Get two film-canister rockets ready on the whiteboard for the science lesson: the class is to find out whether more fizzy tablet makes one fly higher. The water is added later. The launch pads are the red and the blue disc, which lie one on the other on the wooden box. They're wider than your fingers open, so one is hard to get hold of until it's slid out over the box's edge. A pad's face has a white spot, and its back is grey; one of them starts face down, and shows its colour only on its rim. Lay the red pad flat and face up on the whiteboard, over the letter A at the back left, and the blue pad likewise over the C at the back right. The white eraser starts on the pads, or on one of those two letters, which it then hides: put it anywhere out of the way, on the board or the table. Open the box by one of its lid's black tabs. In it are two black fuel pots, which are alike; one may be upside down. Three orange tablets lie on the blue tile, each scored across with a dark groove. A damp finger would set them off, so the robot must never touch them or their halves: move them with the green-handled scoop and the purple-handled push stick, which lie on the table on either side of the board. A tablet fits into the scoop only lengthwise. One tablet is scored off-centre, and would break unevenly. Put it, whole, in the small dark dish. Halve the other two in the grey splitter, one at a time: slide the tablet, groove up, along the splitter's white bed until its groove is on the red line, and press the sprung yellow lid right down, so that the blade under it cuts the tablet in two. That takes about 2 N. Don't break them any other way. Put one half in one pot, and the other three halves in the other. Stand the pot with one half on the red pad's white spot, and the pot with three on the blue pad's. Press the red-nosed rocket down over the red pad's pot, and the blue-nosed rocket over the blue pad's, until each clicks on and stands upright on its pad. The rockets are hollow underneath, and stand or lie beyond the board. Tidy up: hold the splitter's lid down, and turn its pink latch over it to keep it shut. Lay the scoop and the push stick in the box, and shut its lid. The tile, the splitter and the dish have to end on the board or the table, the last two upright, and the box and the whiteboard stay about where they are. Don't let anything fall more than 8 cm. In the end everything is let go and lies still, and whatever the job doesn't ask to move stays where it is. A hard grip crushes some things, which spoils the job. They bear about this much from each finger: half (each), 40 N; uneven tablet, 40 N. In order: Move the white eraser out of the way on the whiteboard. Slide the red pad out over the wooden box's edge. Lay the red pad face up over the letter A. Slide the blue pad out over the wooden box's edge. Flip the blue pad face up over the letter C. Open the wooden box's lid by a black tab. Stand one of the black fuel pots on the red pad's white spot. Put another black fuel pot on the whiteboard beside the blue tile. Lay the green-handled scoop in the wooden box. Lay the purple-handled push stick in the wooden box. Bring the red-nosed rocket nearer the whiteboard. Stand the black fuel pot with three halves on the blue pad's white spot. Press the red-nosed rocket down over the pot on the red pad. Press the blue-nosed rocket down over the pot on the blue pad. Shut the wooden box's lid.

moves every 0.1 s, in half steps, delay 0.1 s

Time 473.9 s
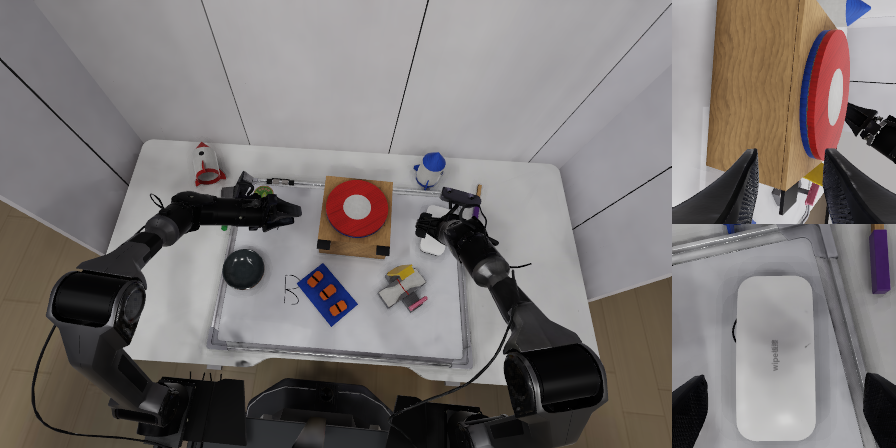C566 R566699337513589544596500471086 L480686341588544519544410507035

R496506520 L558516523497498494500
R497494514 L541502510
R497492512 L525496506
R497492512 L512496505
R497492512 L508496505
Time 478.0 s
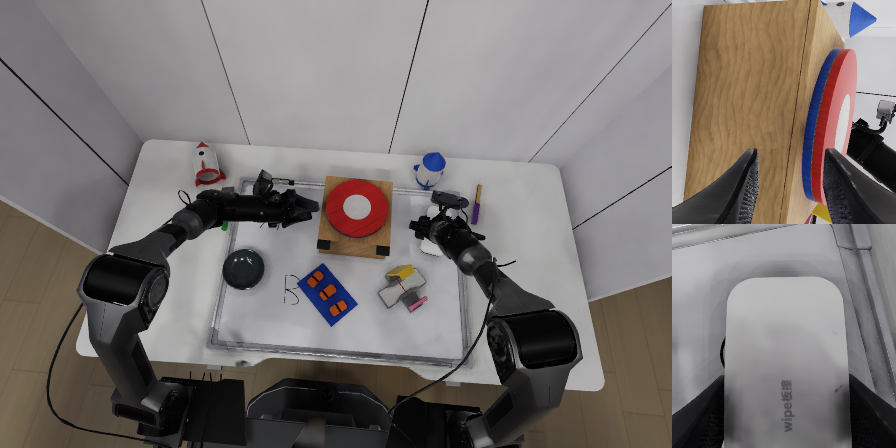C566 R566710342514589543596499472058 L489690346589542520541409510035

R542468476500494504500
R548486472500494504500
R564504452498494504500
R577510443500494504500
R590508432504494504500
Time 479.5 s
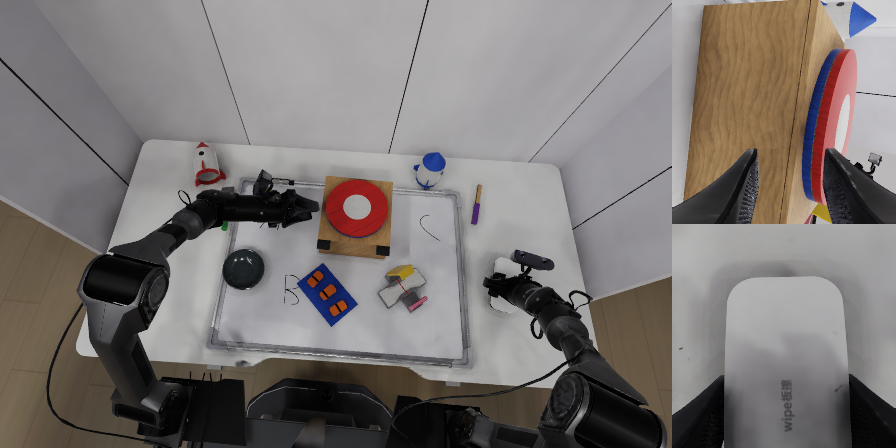C566 R604713308512589543596501471058 L489690346589542520541409510035

R506514497
R504504502
R504500502
R504500500
R504502500
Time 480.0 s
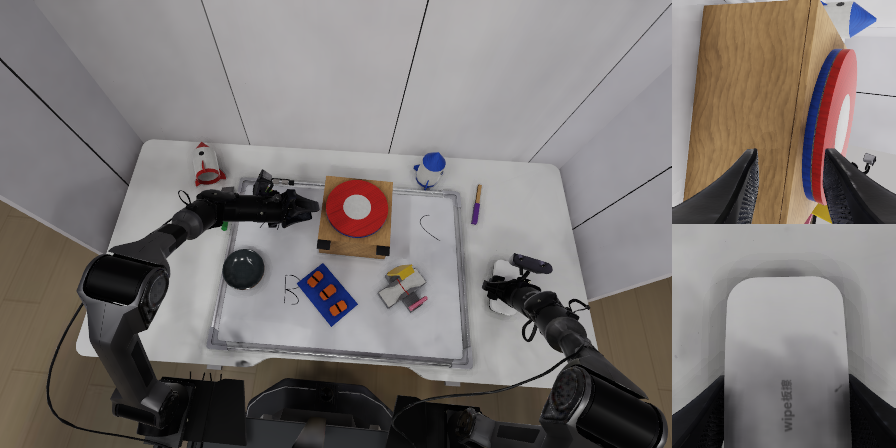C566 R605715307512589544596501471058 L489690346589542520541409510035

hold
hold
hold
hold
hold
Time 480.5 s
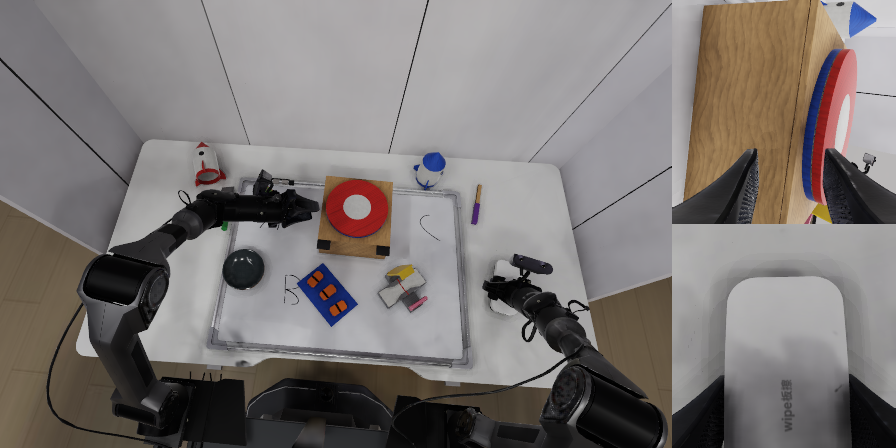C566 R605716307514588545596500470058 L489690346589542520541409510035

R500500500500500500528
R500500500500500500528
R494478501498500502516
R486454499496500504500
R467424513499498506500
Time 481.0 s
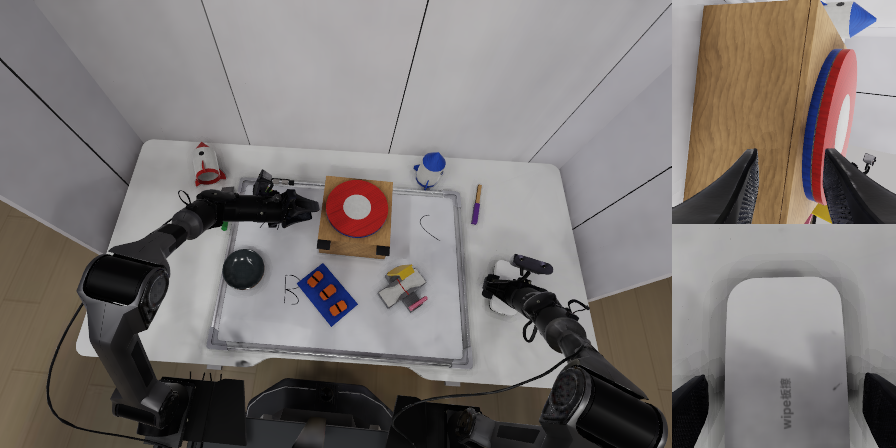C566 R605715307513589544595501470085 L489690346589542520541409510035

R450404529503496506500
R422406545505492506500
R400416551507490507500
R384422550507490509500
R380424547509492509500
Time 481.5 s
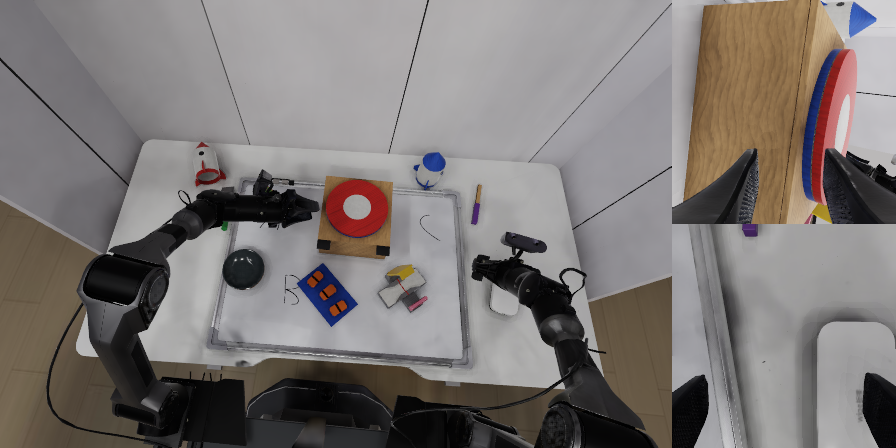C566 R591698315507588547597506475085 L489690346589542520541409510035

R378426553509494509500
R379430561511494507500
R380442571511494507500
R382456577509494507500
R380470577507496509500
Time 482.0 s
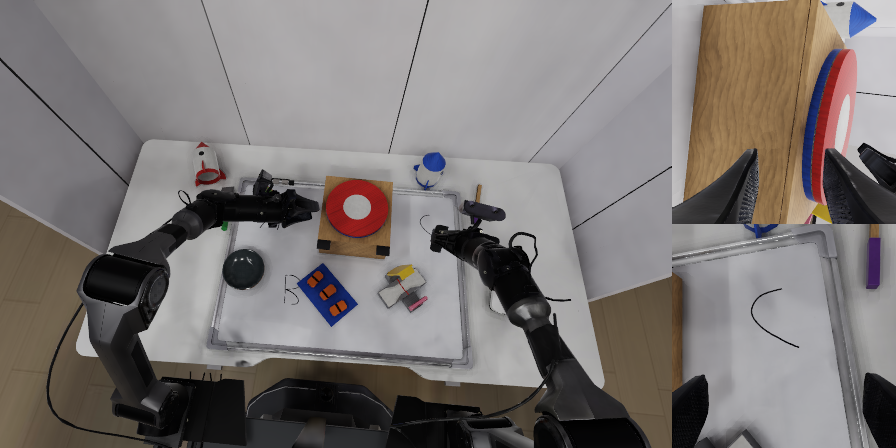C566 R565685329498584554598513483085 L489690346589542520541409510035

R376476573505496510500
R373482563505496510500
R372486555507496507500
R385494540507498507500
R400500531505498506500
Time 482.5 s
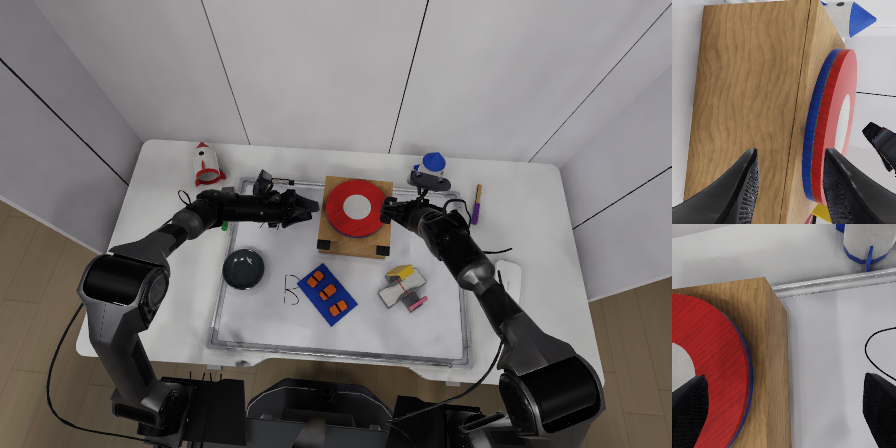C566 R538682343490581558597521488085 L489690346589542520541409510035

R430516520
R451528514
R475520508
R489504507
R496494504
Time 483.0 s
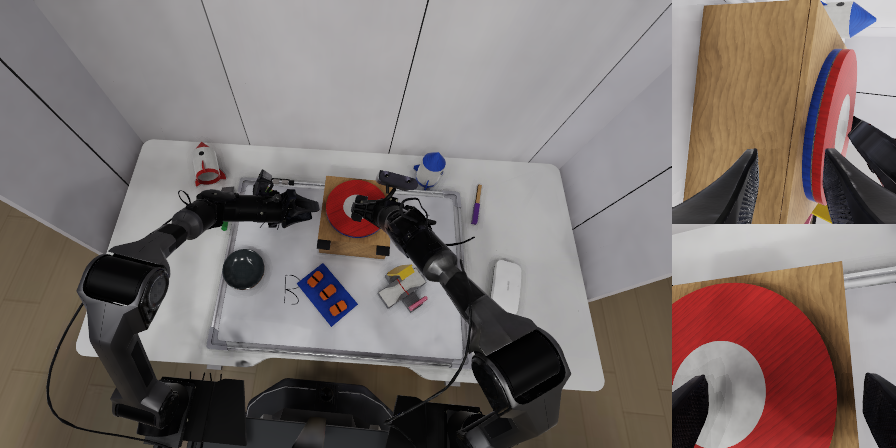C566 R525687346488581558597523488085 L489690346589542520541409510035

R498492504
R498492502
R498494502
R498494502
R498494502
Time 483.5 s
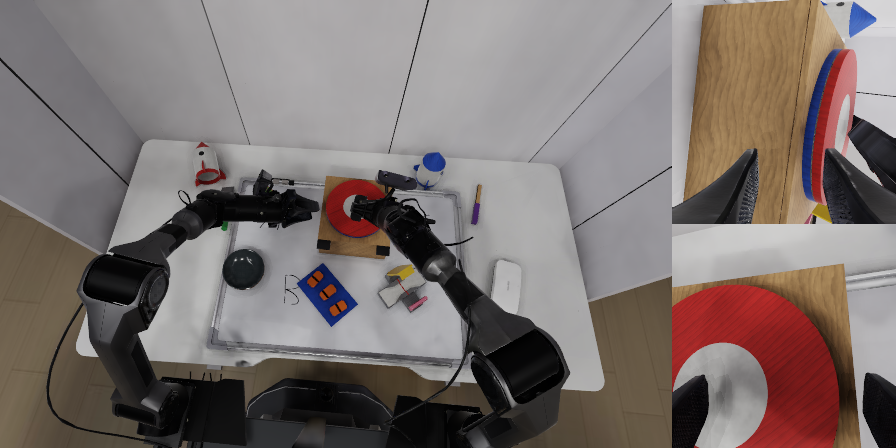C566 R525687346489580558597522488085 L489690346589542520541409510035

R500496502
R500496502
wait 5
R498498500
R496496500
R494494501
R494494501
R496498498
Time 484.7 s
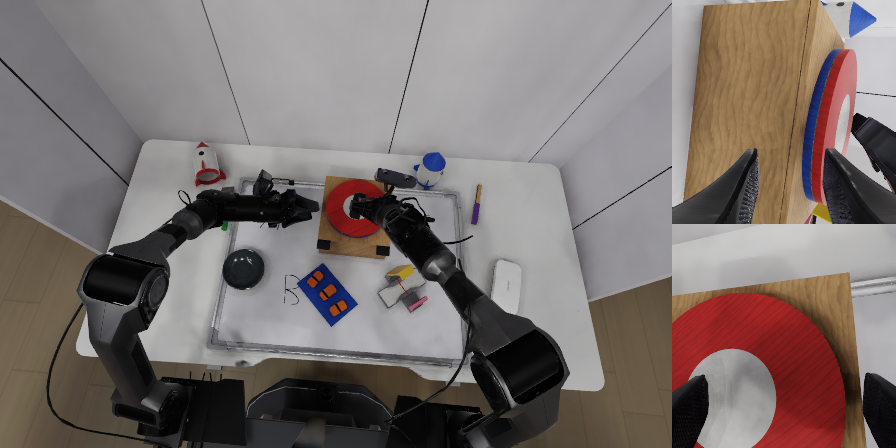C566 R524685347488579560597523489085 L489690346589542520541409510035

R500504496
R501508494496498498465
R503510494496498498465
R503510494496500498480
R503510494
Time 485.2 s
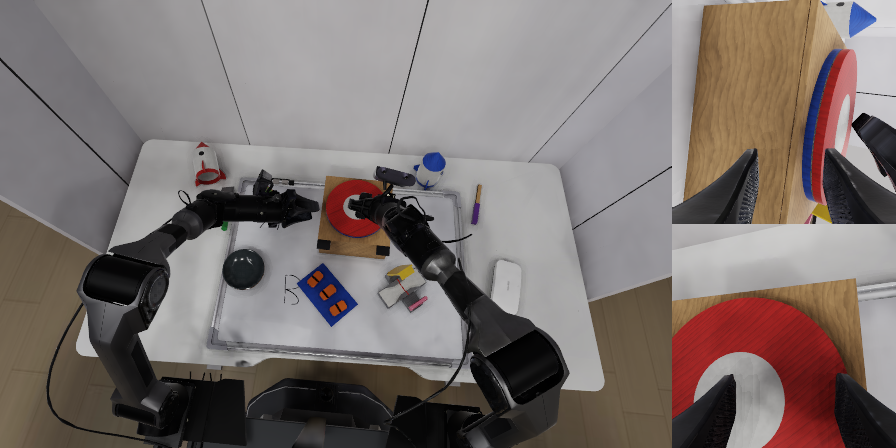C566 R523684347487579560597524490052 L489690346589542520541409510035

R504508496
R504508496
R502506496
R492508499
R482510500
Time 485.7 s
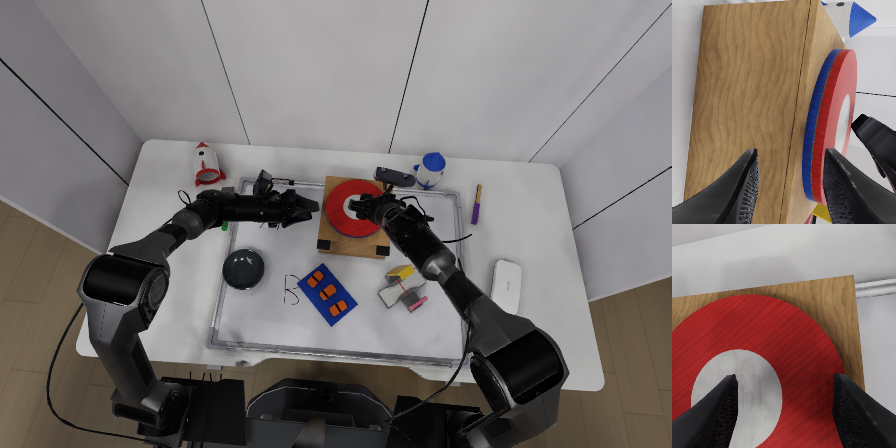C566 R524685347488579559597523489051 L489690346589542520541409510035

R470510503
R462504503
R458504504
R458504504
R462506503
